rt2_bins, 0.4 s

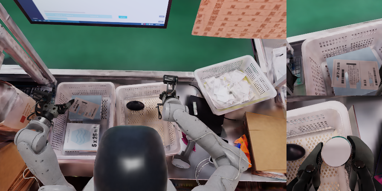R 530 -158 217, 71 4 -70, -3 -100 -8, 30. L 460 357 307, 93 -24 -26, -25 -97 0, 121. Camera 42 -32 1259, 41 0 -91, 3 -100 1

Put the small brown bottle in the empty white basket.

0 150 150 63 111 126 101 255 128 128 128 128 128 128 0
